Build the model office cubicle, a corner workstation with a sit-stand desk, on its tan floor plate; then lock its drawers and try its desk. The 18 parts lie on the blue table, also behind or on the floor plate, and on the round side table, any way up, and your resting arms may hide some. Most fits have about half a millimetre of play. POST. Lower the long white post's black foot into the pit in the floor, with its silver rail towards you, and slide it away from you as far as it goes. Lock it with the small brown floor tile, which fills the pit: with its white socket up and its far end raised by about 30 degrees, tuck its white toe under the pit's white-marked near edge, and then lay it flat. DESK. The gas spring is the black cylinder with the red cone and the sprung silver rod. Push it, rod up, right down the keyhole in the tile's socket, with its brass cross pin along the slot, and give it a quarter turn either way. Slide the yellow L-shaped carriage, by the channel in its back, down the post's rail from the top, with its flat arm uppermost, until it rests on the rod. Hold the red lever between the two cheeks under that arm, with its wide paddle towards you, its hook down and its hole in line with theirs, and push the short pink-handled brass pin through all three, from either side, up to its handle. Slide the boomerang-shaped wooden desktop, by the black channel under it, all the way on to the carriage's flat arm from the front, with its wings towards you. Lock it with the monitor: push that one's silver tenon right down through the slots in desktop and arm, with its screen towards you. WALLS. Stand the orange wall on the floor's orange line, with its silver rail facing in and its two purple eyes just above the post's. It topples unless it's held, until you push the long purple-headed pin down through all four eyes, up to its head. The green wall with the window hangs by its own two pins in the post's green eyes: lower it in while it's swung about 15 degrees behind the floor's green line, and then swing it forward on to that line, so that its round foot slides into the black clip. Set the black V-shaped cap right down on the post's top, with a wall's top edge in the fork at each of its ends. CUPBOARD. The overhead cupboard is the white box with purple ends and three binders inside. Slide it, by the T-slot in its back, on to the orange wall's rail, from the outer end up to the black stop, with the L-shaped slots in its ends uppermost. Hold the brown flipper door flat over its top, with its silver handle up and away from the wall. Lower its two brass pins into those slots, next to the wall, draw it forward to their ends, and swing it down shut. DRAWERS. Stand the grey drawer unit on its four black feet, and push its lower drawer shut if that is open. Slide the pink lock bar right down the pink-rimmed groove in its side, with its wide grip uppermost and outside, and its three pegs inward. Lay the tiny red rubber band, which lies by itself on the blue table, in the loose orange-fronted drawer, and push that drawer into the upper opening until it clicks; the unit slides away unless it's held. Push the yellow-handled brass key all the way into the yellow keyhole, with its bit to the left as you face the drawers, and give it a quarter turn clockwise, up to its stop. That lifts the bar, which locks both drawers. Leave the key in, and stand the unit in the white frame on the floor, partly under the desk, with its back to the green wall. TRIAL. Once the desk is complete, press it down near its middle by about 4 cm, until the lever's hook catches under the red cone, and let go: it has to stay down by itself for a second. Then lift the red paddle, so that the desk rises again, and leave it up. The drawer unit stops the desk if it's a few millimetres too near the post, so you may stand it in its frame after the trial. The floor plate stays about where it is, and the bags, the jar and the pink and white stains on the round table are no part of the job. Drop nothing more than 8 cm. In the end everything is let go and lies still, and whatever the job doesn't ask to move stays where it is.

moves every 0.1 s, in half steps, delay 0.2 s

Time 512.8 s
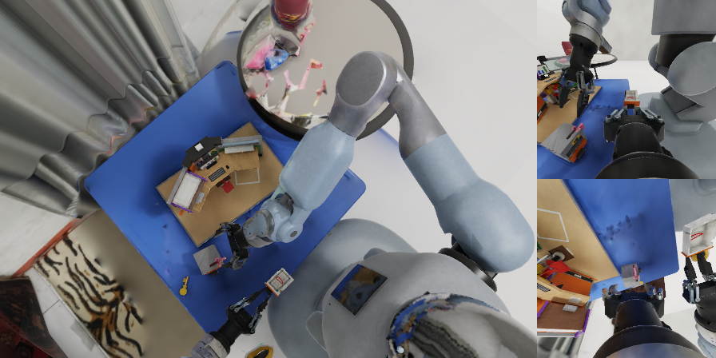C581 R466800246445580475530491405081e552692328 L501800220563550560569500428021e453689123

R490512493502492508500e506526499
R491508491499492507500
R491508495501494506500
R491508495501494506500
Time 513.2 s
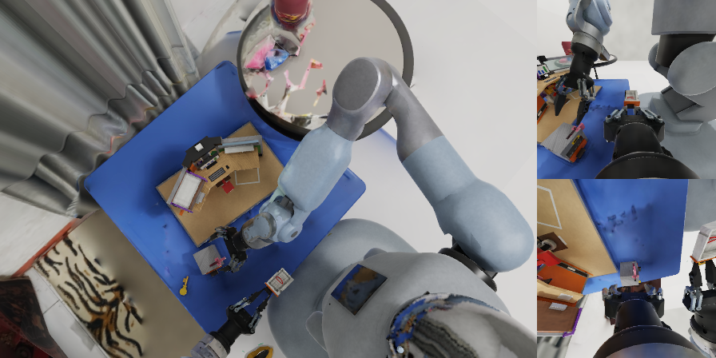C581 R463803243441575471540496408081e551697327 L501800220563550560569500428021e453689123

R493508490501492506500
R492508493501492506500e506522499
R495508494501494506500e511524499
R499506498
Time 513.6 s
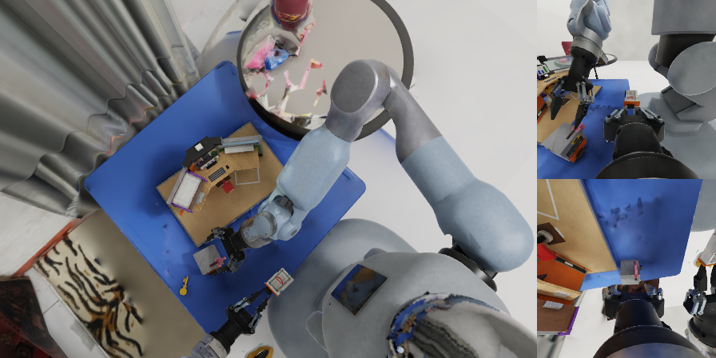C581 R461804242438572468545499411081e551698327 L501800220563550560569500428021e453689123

hold
hold
hold
R489514494
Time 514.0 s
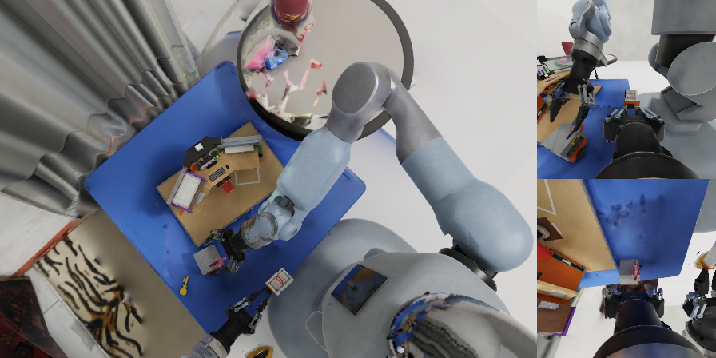C581 R460805241437571467546500411081e551701326 L501800220563550560569500428021e453689123

R479524492
R476526491
R480520494
R484516494e502532490
R488512492e508534494
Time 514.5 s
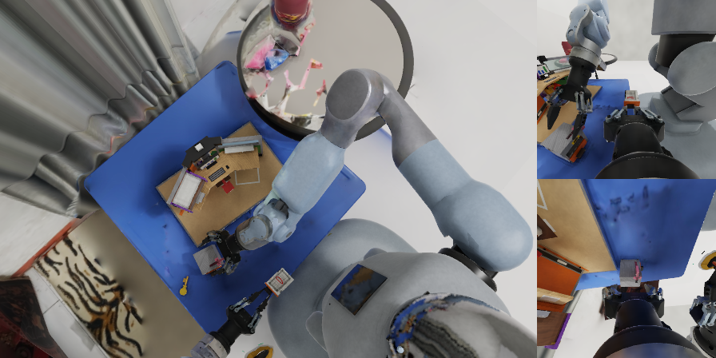C581 R457809240437571467546500411081e549704324 L501800220563550560569500428021e453689123

R491512495
R492510497
R494506496
R495506494
